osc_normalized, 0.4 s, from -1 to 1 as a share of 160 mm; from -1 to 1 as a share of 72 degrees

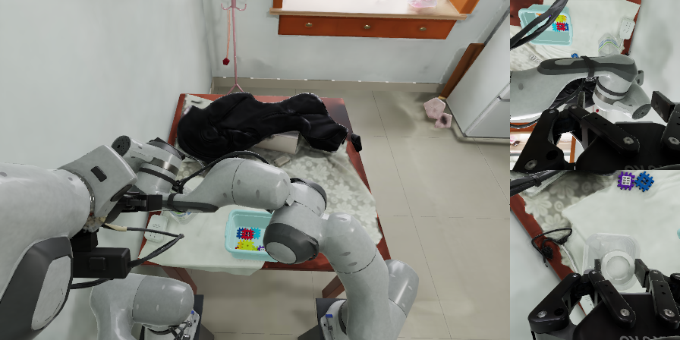R 404 325 218, 24 -17 -96, -56 -83 1, 49. L 124 269 624, 50 0 -87, 0 100 0, 87. Camera -138 31 1118, 57 0 -82, 2 -100 2

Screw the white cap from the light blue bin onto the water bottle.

[0.007, -0.004, -0.035, 0.067, 0.098, 0.001, 0.79, 0.000, 0.000, 0.000, 0.000, 0.000, 0.000, -0.99]
